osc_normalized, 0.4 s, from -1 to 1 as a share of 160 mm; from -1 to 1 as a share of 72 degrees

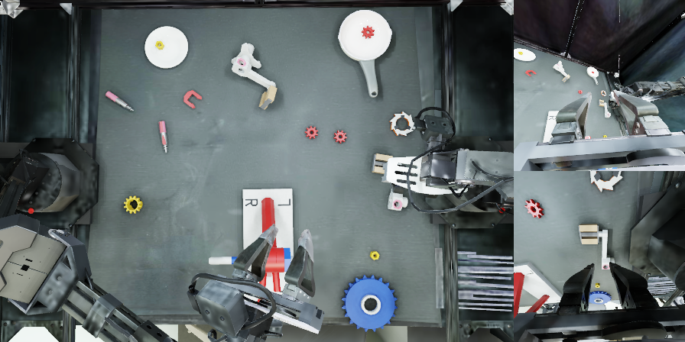R -7 -301 72, -8 5 -100, -16 -99 -3, 29. L -81 -43 325, 88 -35 -31, -12 -81 57, 44. Camera -21 -3 832, 6 1 -100, 0 -100 -1

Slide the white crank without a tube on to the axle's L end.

[-0.005, 0.009, 0.008, 0.001, 0.000, 0.002, 0.02, -0.006, 0.000, -0.002, 0.003, -0.001, -0.006, -0.44]
